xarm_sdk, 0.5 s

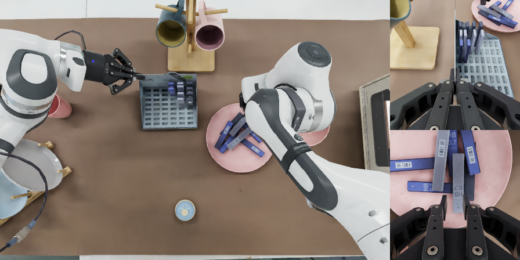R 575 -177 47, -21 17 -96, 67 74 -2, 27. L 683 157 130, 1 -77 -63, -100 -1 0, 3. Camera 439 -1 854, 12 0 -99, -1 -100 0
right.set_servo_cartesian([575.4, -176.6, 47.1, -178.9, -15.8, 137.3])
right.set_gripper_position(264)
left.set_servo_cartesian([682.7, 157.2, 130.3, -179.9, -50.6, -89.4])
left.set_gripper_position(31)

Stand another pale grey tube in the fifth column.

right.set_servo_cartesian([581.1, -177.4, 31.1, -179.8, -16.1, 137.8])
right.set_gripper_position(258)
left.set_servo_cartesian([681.9, 160.1, 126.6, -180.8, -50.0, -89.1])
left.set_gripper_position(1)
